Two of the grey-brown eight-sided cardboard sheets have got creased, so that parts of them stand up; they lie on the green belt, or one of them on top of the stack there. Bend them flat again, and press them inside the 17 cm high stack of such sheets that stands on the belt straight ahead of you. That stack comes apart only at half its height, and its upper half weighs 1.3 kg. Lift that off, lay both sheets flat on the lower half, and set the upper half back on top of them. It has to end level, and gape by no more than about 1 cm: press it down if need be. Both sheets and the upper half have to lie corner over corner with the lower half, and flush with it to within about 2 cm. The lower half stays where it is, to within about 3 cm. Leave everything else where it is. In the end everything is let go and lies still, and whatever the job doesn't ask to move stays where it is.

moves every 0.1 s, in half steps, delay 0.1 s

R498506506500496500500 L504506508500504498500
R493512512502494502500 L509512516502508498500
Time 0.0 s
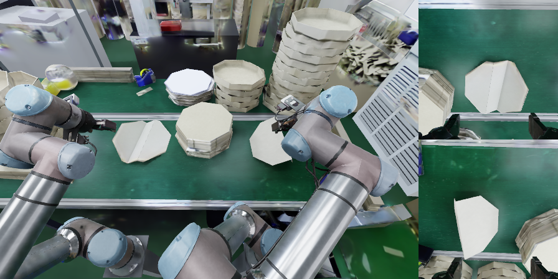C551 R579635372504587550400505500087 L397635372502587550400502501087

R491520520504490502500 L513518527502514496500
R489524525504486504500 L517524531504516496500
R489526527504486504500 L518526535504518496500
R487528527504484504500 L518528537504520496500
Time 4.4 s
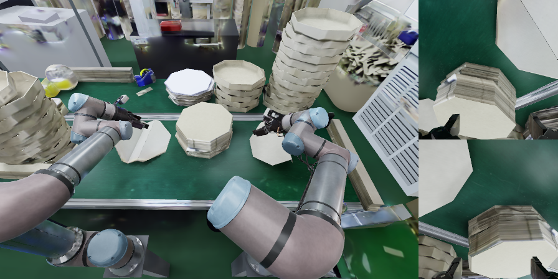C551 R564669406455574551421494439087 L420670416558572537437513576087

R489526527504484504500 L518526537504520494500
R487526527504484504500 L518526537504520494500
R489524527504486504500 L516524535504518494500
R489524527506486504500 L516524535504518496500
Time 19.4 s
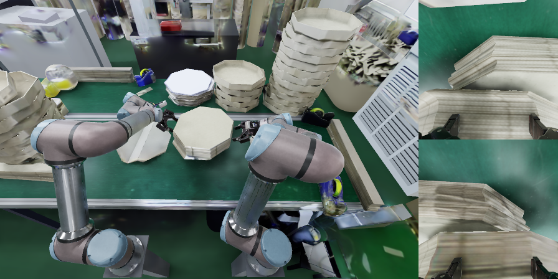C551 R536702424418555517479499402088 L455703440582555483520501598088

R498496464 L510496458
R496496464 L508496456
R498494462 L508496454
R498494460 L508496452500500498500
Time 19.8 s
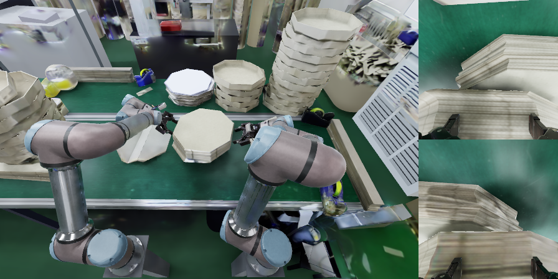C551 R536702420418555516480500402088 L455703435582555483519501598088

R498494464500498502500 L508496458
R498496464 L508496456
R498496462 L508496456
R498496460 L508496452500500498500
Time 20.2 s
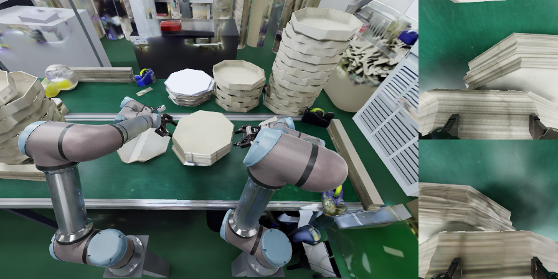C551 R536702415418555516481500402088 L454703430582555484519501598088

R498496464 L508496458
R498496464 L508496456
R496496462 L508496454500498498500
R496496460500498500500 L506496452
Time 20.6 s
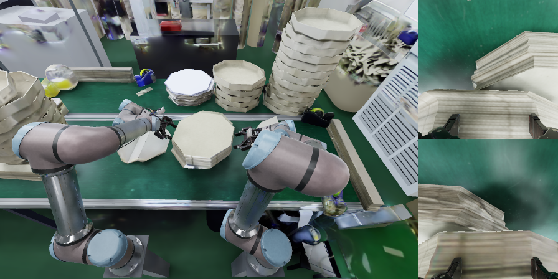C551 R536702411418554515481500402088 L454703425582555484518501598088

R498496464 L508496458
R498496464 L508496456
R498496462 L508496456
R498496460 L506496452
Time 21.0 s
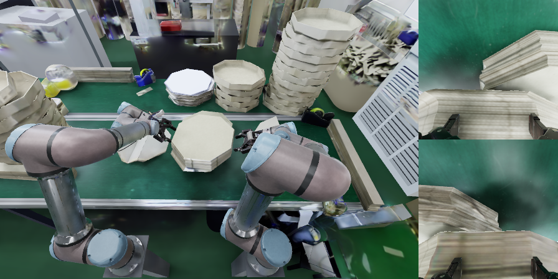C551 R536702406418555515482500402088 L454703420582555485517501598088

R498496464 L506496458
R498496462 L506496456
R498496462 L506496456
R498498460500498500500 L506496452500500500500
